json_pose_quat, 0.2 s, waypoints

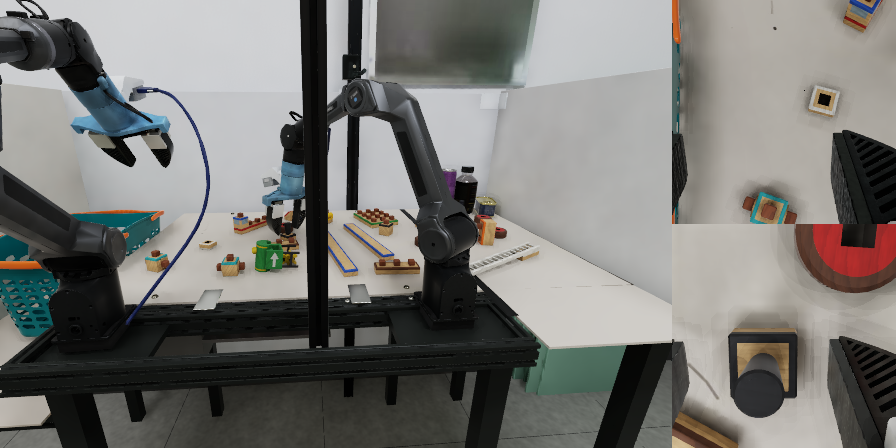R 364 6 36, 15 16 -98, 71 -70 -1, 58. L 219 272 236, 66 -7 -75, -10 -99 1, 59. Camera -494 -54 318, 95 -8 -31, -9 -100 0
{"right": {"position": [0.364, 0.006, 0.036], "rotation": [0.045, -0.917, -0.384, -0.101], "gripper": 0.058}, "left": {"position": [0.219, 0.272, 0.236], "rotation": [0.021, 0.935, -0.047, 0.352], "gripper": 0.059}}

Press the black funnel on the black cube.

{"right": {"position": [0.362, 0.001, 0.022], "rotation": [0.043, -0.918, -0.382, -0.094], "gripper": 0.060}, "left": {"gripper": 0.060}}
